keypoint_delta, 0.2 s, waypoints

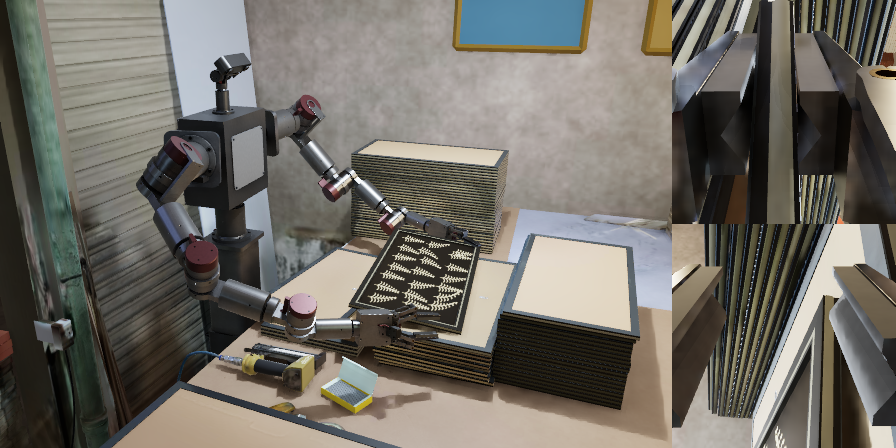R 247 761 1335, 97 9 22, -5 98 -18, 38. L 487 793 1932, 66 10 -74, 10 -99 -5, 12. Camera 932, 0 34 94, 100 0 0

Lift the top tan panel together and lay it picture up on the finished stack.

R495500501500498503499507498 L502503502498512501500489499
